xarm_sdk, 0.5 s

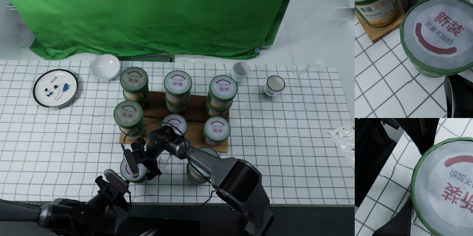R 177 92 64, -22 37 -90, 86 52 0, 90. L 110 139 66, 53 -34 -78, -62 -78 -8, 0. Camera 12 -29 938, 38 0 -93, 4 -100 2
right.set_servo_cartesian([176.7, 92.4, 63.8, 179.9, -25.6, 121.1])
right.set_gripper_position(778)
left.set_servo_cartesian([109.8, 139.1, 65.9, -173.8, -38.6, -42.1])
left.set_gripper_position(0)

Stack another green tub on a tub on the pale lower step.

right.set_servo_cartesian([166.1, 101.3, 105.6, 179.4, -28.0, 121.7])
right.set_gripper_position(430)
left.set_servo_cartesian([115.6, 136.4, 97.9, -172.0, -39.6, -43.3])
